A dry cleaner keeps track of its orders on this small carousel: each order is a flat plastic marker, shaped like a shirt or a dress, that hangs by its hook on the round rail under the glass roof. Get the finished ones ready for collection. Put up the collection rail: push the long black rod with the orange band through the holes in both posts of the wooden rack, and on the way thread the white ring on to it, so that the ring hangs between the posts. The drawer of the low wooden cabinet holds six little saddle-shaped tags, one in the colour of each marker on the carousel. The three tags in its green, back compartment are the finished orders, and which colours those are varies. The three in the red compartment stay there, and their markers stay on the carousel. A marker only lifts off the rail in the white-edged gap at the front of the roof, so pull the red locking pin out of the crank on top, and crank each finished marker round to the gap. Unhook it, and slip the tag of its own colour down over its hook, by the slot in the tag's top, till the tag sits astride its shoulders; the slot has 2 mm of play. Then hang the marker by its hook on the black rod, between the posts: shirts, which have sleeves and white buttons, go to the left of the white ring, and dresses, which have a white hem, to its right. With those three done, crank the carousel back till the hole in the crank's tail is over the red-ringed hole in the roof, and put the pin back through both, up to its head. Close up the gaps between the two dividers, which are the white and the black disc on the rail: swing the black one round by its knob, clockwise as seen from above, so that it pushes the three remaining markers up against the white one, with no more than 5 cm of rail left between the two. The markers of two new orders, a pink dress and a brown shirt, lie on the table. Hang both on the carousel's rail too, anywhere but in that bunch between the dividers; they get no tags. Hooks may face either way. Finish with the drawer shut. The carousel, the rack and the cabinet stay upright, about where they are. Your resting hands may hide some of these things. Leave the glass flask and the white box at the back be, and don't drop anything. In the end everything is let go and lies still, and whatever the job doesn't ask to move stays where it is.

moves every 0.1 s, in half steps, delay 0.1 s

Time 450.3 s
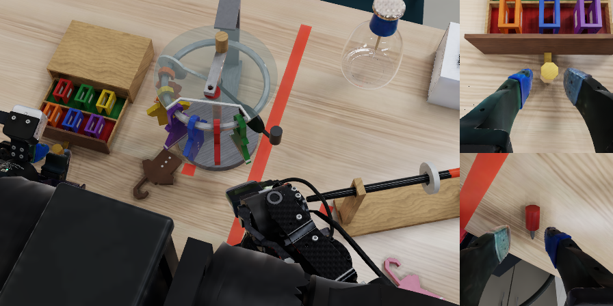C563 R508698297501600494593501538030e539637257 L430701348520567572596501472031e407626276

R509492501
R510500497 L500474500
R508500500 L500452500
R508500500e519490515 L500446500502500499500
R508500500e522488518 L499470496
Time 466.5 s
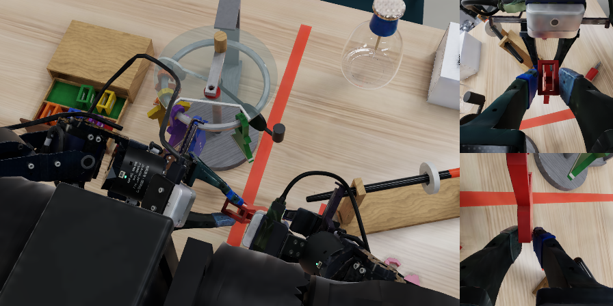C563 R508684316456562565541449576008e557623243 L500668310589542482461551424019e410622298

R494498500 L504524511
R513510500496502495493 L509512501
R508508500 L504508501
R506504498 L502504501
R504502499
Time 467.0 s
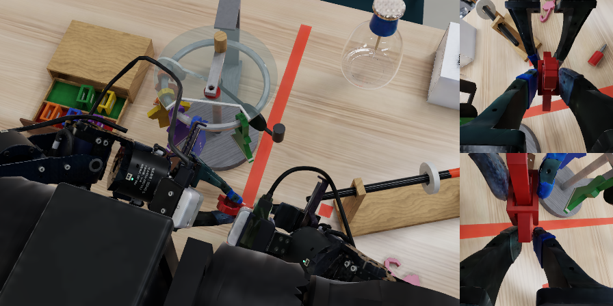C563 R503681316451557565542450576008e557624244 L500673312588546485460551424019e411624298

hold
hold
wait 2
L500502500501500502518
L500502500501500502518
L500500500500500500515
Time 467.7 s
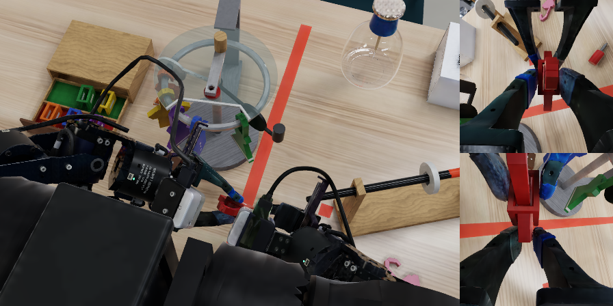C563 R503681316450558565542450576008e557624244 L500673313587547486460552425027e412624298

R506504500 L501496498
R506504500
R504504501
R502502499
R502502499
hold
L474494512
L447490527499498502500
L426492539500494506500
